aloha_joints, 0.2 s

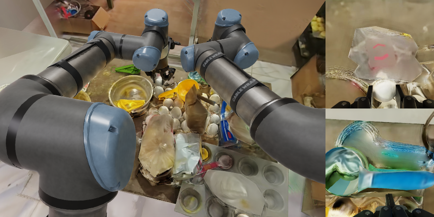R joints -69 -136 -64 -70 90 25, 774 -157 54, 1 0 -100, -9 -100 0, 0. L joints -98 -136 -64 -66 90 5, 766 63 58, 6 -1 -100, -23 -97 0, 35. Camera 158 2 741, 56 4 -83, 8 -100 0
[-1.708, -2.376, -1.118, -1.155, 1.568, 0.084, 0.40, -1.208, -2.375, -1.114, -1.215, 1.572, 0.440, 0.00]

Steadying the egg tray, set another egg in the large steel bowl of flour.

[-1.709, -2.350, -1.082, -1.215, 1.568, 0.083, 0.00, -1.208, -2.380, -1.114, -1.217, 1.573, 0.439, 0.00]
